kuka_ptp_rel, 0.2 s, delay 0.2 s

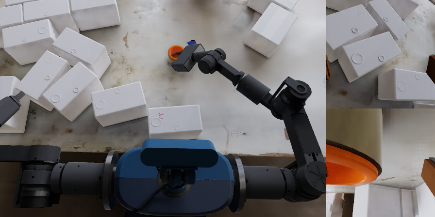R joints -10 94 -42 -87 -41 -15, 584 -18 64, 38 56 -74, -83 56 0, 67. L joints -91 -8 -116 72 -127 125, 220 488 413, 77 -4 -63, 29 -86 41, 68. Camera -36 35 1100, 33 0 -94, 2 -100 1

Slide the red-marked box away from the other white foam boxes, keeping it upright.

R: PTP_REL {A1 0.85, A2 -2.90, A3 -4.34, A4 -0.98, A5 -0.54, A6 2.17}
R: GRIP(67.9)
